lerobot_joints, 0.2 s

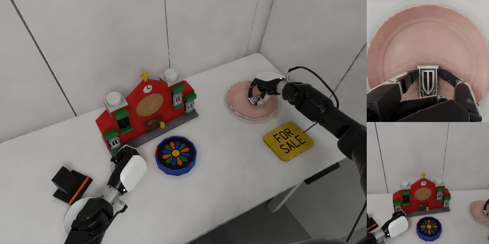R joints -34 -45 34 41 -19 7 19, 573 -425 13, 3 27 -96, 99 -10 0, 31, tips -8 123 177, -7 176 178, -9 118 108, -35 125 113, -59 129 105. L joints -29 35 -56 18 115 5 23, 556 125 45, 93 9 -37, 9 -100 -1, 46, tips 9 115 182, 9 184 180, 12 122 112, 39 125 116, 64 129 106. Camera 92 140 789, 53 -28 -80, -46 -89 0
{"right_j1.pos": -33.9, "right_j2.pos": -45.0, "right_j3.pos": 34.5, "right_j4.pos": 40.7, "right_j5.pos": -19.0, "right_j6.pos": 6.8, "right_j7.pos": 18.7, "right_grip.pos": 30, "right_thumb_x.pos": -8.4, "right_thumb_y.pos": 123.4, "right_thumb_z.pos": 177.1, "right_index_x.pos": -6.6, "right_index_y.pos": 176.4, "right_index_z.pos": 177.6, "right_middle_x.pos": -8.8, "right_middle_y.pos": 118.3, "right_middle_z.pos": 108.1, "right_ring_x.pos": -34.5, "right_ring_y.pos": 125.3, "right_ring_z.pos": 113.0, "right_little_x.pos": -58.8, "right_little_y.pos": 128.8, "right_little_z.pos": 105.5, "left_j1.pos": -29.3, "left_j2.pos": 34.9, "left_j3.pos": -55.8, "left_j4.pos": 17.8, "left_j5.pos": 114.8, "left_j6.pos": 5.3, "left_j7.pos": 22.6, "left_grip.pos": 44, "left_thumb_x.pos": 9.1, "left_thumb_y.pos": 115.1, "left_thumb_z.pos": 182.2, "left_index_x.pos": 8.8, "left_index_y.pos": 184.2, "left_index_z.pos": 179.8, "left_middle_x.pos": 11.8, "left_middle_y.pos": 121.5, "left_middle_z.pos": 112.0, "left_ring_x.pos": 39.0, "left_ring_y.pos": 125.1, "left_ring_z.pos": 115.5, "left_little_x.pos": 64.0, "left_little_y.pos": 129.0, "left_little_z.pos": 105.7}

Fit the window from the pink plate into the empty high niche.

{"right_j1.pos": -33.8, "right_j2.pos": -45.0, "right_j3.pos": 34.5, "right_j4.pos": 40.7, "right_j5.pos": -19.0, "right_j6.pos": 6.7, "right_j7.pos": 18.4, "right_grip.pos": 19, "right_thumb_x.pos": -8.4, "right_thumb_y.pos": 123.1, "right_thumb_z.pos": 177.2, "right_index_x.pos": -6.6, "right_index_y.pos": 176.4, "right_index_z.pos": 177.6, "right_middle_x.pos": -8.8, "right_middle_y.pos": 118.3, "right_middle_z.pos": 108.1, "right_ring_x.pos": -34.5, "right_ring_y.pos": 125.3, "right_ring_z.pos": 113.0, "right_little_x.pos": -58.8, "right_little_y.pos": 128.8, "right_little_z.pos": 105.5, "left_j1.pos": -29.3, "left_j2.pos": 34.9, "left_j3.pos": -55.8, "left_j4.pos": 17.8, "left_j5.pos": 114.8, "left_j6.pos": 5.3, "left_j7.pos": 22.6, "left_grip.pos": 51, "left_thumb_x.pos": 9.0, "left_thumb_y.pos": 115.6, "left_thumb_z.pos": 182.1, "left_index_x.pos": 8.8, "left_index_y.pos": 183.9, "left_index_z.pos": 179.7, "left_middle_x.pos": 11.8, "left_middle_y.pos": 121.5, "left_middle_z.pos": 112.0, "left_ring_x.pos": 39.0, "left_ring_y.pos": 125.1, "left_ring_z.pos": 115.5, "left_little_x.pos": 64.0, "left_little_y.pos": 129.0, "left_little_z.pos": 105.7}
